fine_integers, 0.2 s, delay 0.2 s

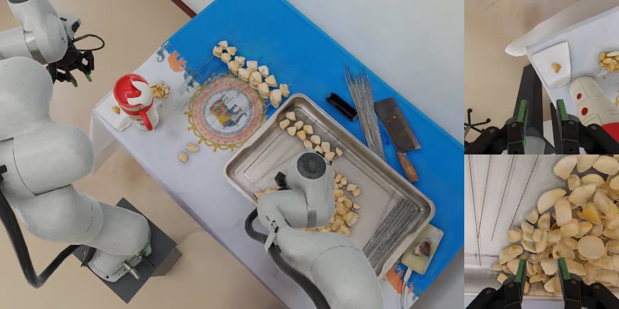R 423 -23 84, -1 -2 -100, 8 -100 2, 44. L 268 690 197, -8 -16 -98, 89 -46 0, 41. Camera 133 -17 1363, 20 17 -97, 64 -77 0
42268,-2292,8351,31191,1227,-134,4403,26847,69020,19655,26015,15757,-2320,4070

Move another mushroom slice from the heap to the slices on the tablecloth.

43479,-6083,9288,31340,1929,-39,4445,26848,69016,19661,26012,15755,-2323,4083
